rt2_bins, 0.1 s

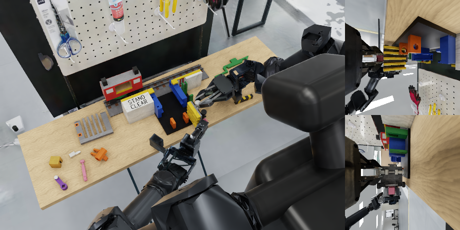R 465 -54 204, -1 97 -26, -100 -2 -2, 19. L 392 -28 156, 51 -86 0, 0 0 100, 20. Camera -75 335 1080, 50 -26 -83, -45 -89 0

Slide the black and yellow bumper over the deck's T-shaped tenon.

0 128 128 126 128 128 128 255 128 128 127 128 128 128 255
